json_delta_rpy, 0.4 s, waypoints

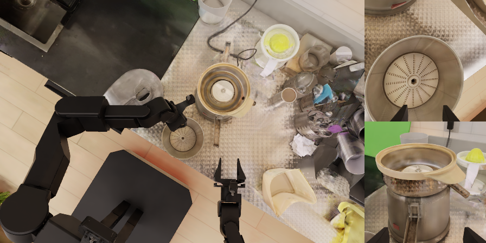R 432 -237 271, 87 48 -13, 48 -87 0, 59. L 471 -19 186, 5 -47 -88, -40 -82 41, 28. Camera 386 -72 1392, 7 4 -100, 52 -86 0

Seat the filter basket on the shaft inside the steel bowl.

{"right": {"rotation": {"roll": 0.0, "pitch": -0.1, "yaw": 0.1}, "grip": 0.60}, "left": {"position": {"x": -26.3, "y": 37.9, "z": -40.5}, "rotation": {"roll": -2.5, "pitch": 9.3, "yaw": 10.4}}}
